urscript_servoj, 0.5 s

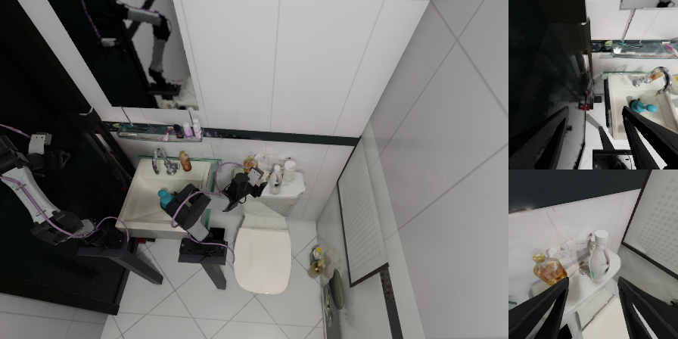R joints -37 84 24 36 1 0, 309 -467 248, 72 -57 -40, -62 -79 1, 64. L joints 46 63 91 -80 32 34, 217 324 494, 74 0 -67, 0 -100 0, 72. Camera -338 -482 1302, 56 4 -83, 7 -100 0
servoj([-0.6476, 1.4619, 0.4275, 0.6237, 0.0244, -0.0028]) # right
rq_move(72) # right
servoj([0.7971, 1.0979, 1.5836, -1.4041, 0.5635, 0.6005]) # left
rq_move(50) # left

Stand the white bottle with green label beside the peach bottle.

servoj([-0.6752, 1.5843, 0.5262, 0.7002, 0.0202, 0.0035]) # right
rq_move(70) # right
rq_move(52) # left
